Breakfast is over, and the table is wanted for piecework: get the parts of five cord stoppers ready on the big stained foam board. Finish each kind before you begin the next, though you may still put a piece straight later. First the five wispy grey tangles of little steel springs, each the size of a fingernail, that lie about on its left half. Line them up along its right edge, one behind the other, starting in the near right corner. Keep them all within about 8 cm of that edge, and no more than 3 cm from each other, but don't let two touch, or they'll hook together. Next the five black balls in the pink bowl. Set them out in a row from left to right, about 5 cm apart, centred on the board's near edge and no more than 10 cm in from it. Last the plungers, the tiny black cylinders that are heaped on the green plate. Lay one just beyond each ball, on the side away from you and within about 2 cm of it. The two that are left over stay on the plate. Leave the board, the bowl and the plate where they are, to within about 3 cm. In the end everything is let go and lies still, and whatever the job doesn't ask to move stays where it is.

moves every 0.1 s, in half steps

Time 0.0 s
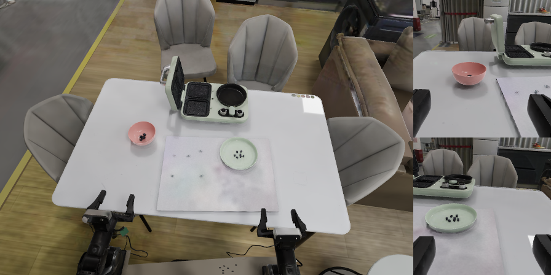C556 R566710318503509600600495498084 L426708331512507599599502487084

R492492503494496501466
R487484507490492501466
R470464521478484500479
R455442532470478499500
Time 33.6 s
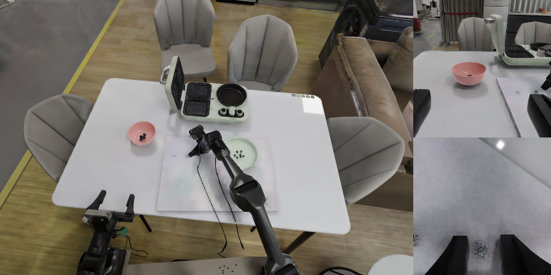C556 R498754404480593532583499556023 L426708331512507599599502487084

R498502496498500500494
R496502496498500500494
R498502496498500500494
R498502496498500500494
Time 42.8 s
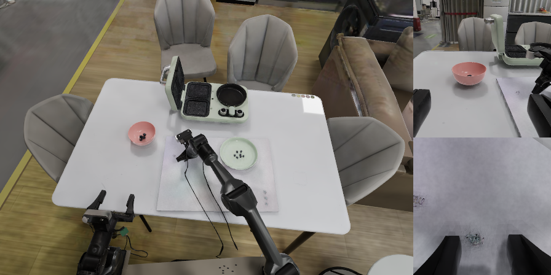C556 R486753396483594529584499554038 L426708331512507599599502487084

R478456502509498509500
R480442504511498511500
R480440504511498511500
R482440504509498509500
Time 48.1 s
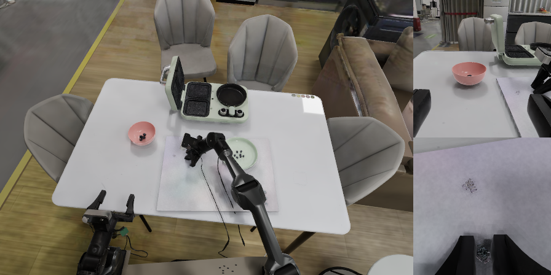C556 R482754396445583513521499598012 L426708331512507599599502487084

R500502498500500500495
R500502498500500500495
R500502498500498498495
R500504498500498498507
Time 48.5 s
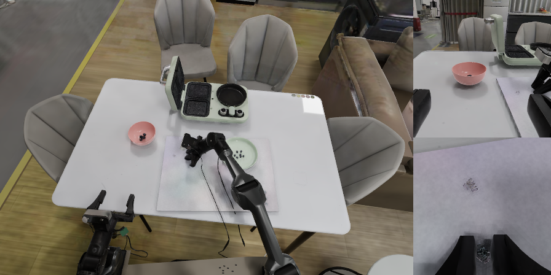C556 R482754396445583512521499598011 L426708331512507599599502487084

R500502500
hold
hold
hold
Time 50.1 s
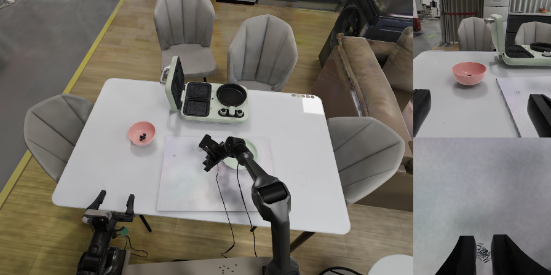C556 R508740381457588519554507584012 L426708331512507599599502487084

R675486464495604490500
R679490462493606489500
R683494459493606487500
R681498459493598487500
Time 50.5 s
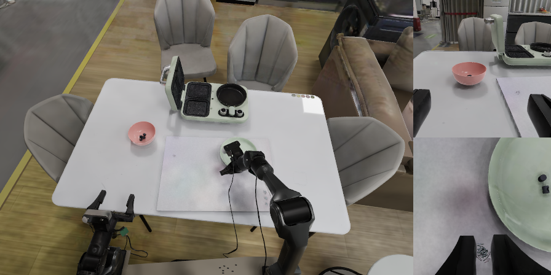C556 R535739371479593530591507541012 L426708331512507599599502487084

R679500460495592486500
R662502465497572486500
R646504469499556486500
R620512475499534488500
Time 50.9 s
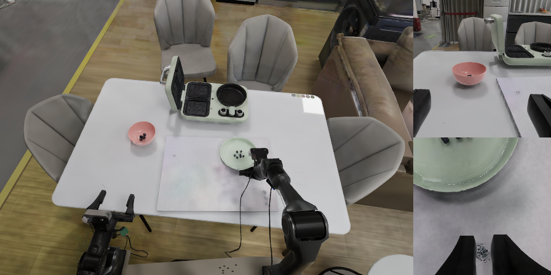C556 R558738363497595530600503500012 L426708331512507599599502487084

R600522479499520490500
R575538487501508492500
R556550497503500494500
R537562507505498493500
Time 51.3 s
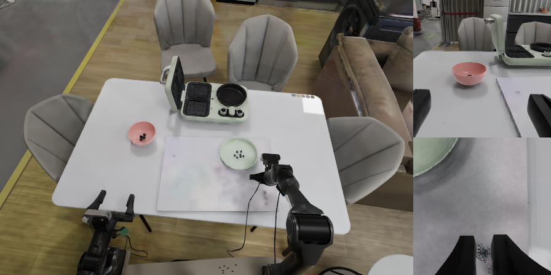C556 R568742359500596529600502493012 L426708331512507599599502487084

R525574512503496494500
R519570510503498494500
R517560509502498496500
R517544507504498496500
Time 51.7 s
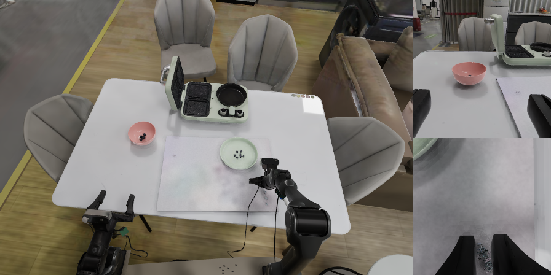C556 R569750359501595530600502493012 L426708331512507599599502487084

R514538505504498496500
R514528505501496494500
R515522507501496494500
R515518509501496494500
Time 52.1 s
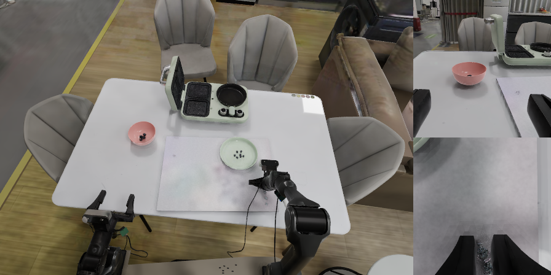C556 R569752359501595530600502493012 L426708331512507599599502487084

R515518509
R515518509
R515518509502496496500
R513514507
R510508503
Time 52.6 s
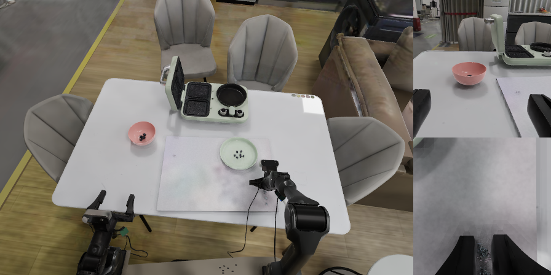C556 R570753360501595531600501494012 L426708331512507599599502487084

R506504501
R504504500
R504504500500500498514
R504504500500500498510
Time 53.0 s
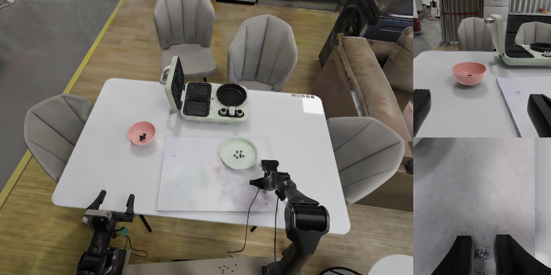C556 R570754360502595531600500495019 L426708331512507599599502487084

R502502498500502500505
hold
hold
hold
hold
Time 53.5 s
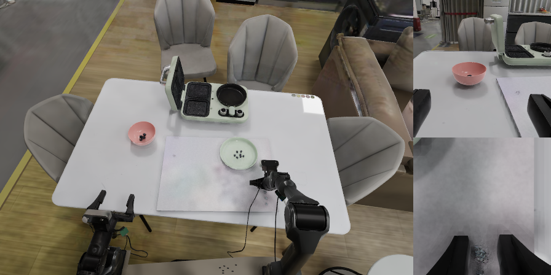C556 R570754360502595531600500495022 L426708331512507599599502487084

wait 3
R500490498
R500478498
R496450498498500500516
R490420499500500500516
R471406511502498500509
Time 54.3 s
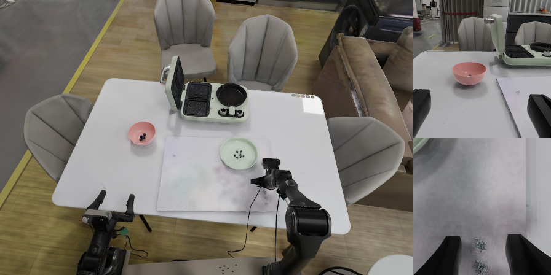C556 R571750359502595530600500494036 L426708331512507599599502487084

R451408516504494502500
R416428528504488502500
R391444534506482501500
R363458545508476503500
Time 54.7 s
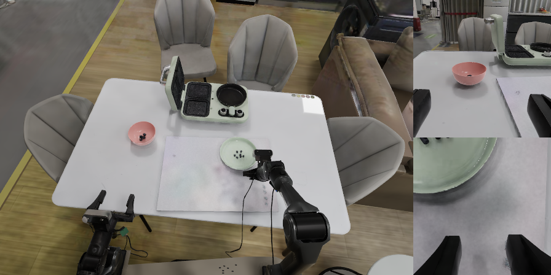C556 R558738365500594534600500500037 L426708331512507599599502487084

R348468550510472503500
R340476553512466505500
R336476553514464505500
R334474555516460505500
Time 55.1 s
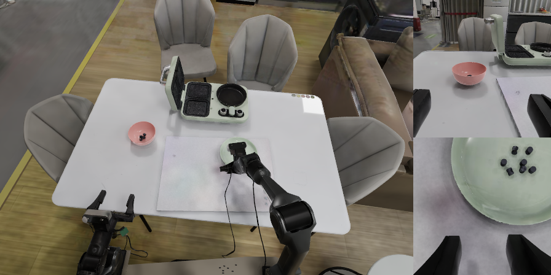C556 R533737373491592537598502518037 L426708331512507599599502487084

R335472559519460506500
R335468559521458506500
R333464557521456506500
R330462556521458508500
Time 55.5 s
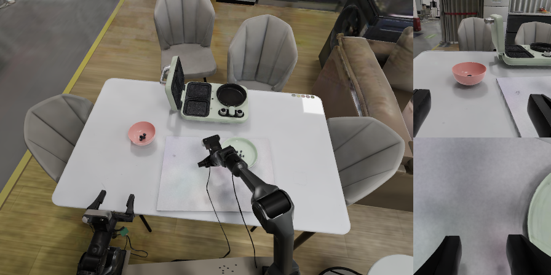C556 R508738383481589541592501540037 L426708331512507599599502487084

R330462554519460508500
R338464547519466508500
R345462544517470509500
R365464536515476509500
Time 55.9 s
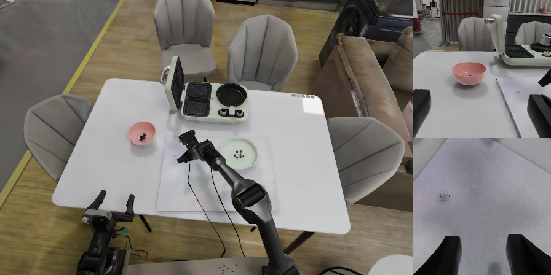C556 R483741392472586542583500555037 L426708331512507599599502487084

R380466531513480509500
R405472521511486507500
R425476515509492507500
R447478509509496507500
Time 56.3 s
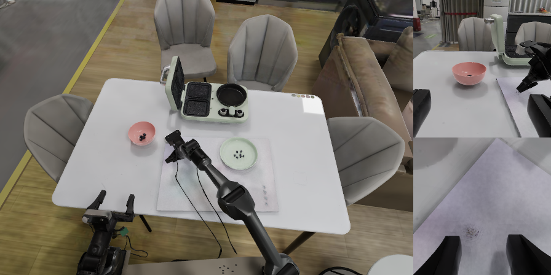C556 R470749396470586541579499561037 L426708331512507599599502487084

R460478504509496509500
R470464503511498509500
R474450506513498511500
R476442506513498511500
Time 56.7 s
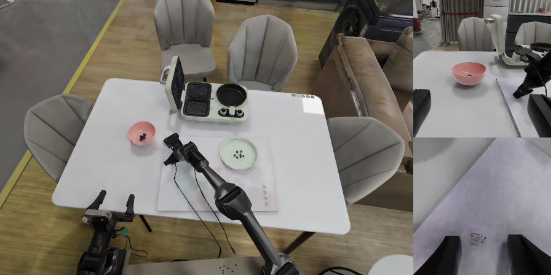C556 R469754396470586540579500561037 L426708331512507599599502487084

R478442506513498509500
R478442504511498509500
R480442502511498509500
R480442502511498509500
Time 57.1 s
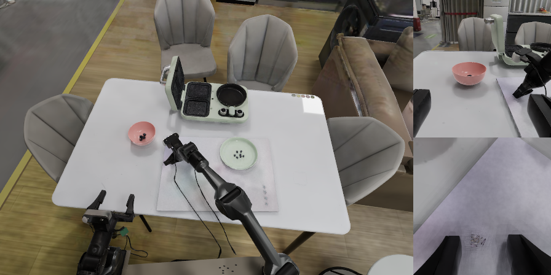C556 R469754396469586541579499561037 L426708331512507599599502487084

R480442502511498509500
R482446504509498507500
R484448503509498507500
R490454505507500505500
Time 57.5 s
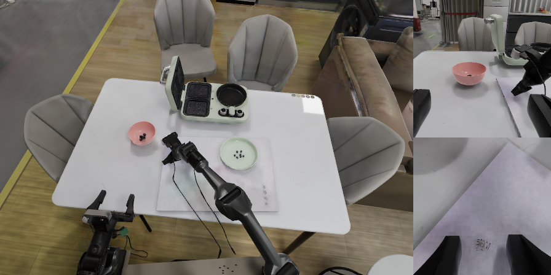C556 R467750396467584543579499562037 L426708331512507599599502487084

R496470502
R500488502
hold
hold
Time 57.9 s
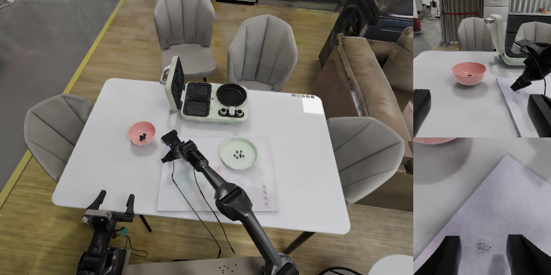C556 R466747397466583544579500561037 L426708331512507599599502487084

hold
hold
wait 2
R500512500
R500524500
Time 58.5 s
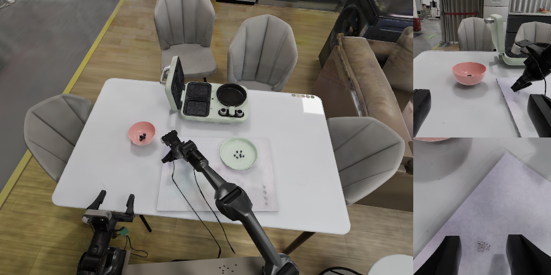C556 R466748396467584544579500561037 L426708331512507599599502487084

R498534500
R496536502
R496530504
R496530504
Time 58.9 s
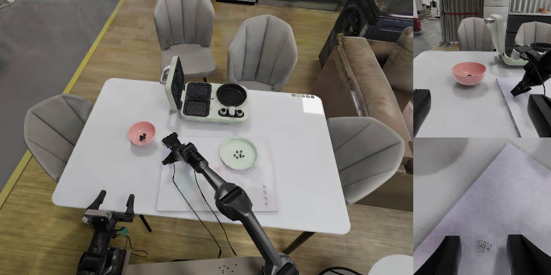C556 R467752396467583544579500561037 L426708331512507599599502487084

R498524502
R498522502
R498520500500498500495
R498514502500498502495
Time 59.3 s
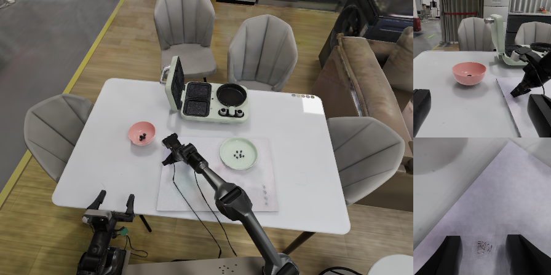C556 R466753396466583544579500561035 L426708331512507599599502487084

R498514502500498500494
R496514500500498500494
R498512498500500500494
R496506500500500502494
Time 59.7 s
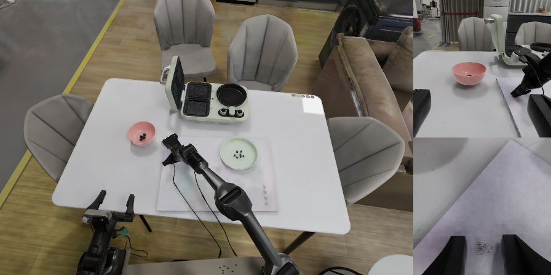C556 R466754397466583544579500561026 L426708331512507599599502487084

R498506500500500502494
R500506498498500500494
R502506498498500500494
R502506496498500498494
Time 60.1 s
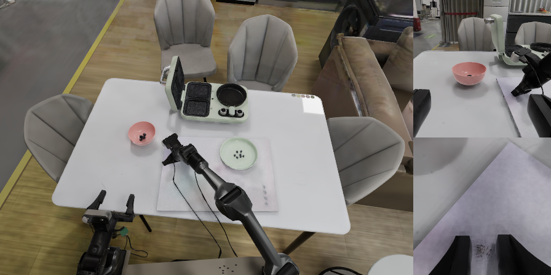C556 R466754397466583545579499561019 L426708331512507599599502487084

R502506496498500498494
R500506496498500500494
R499506494498500498495
R497506494498498498495
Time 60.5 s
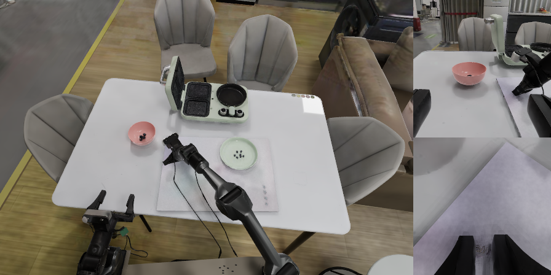C556 R467754398466582545579499561013 L426708331512507599599502487084

R497504494498498500495
R497504494498498498495
R497504494498500500507
R497504494
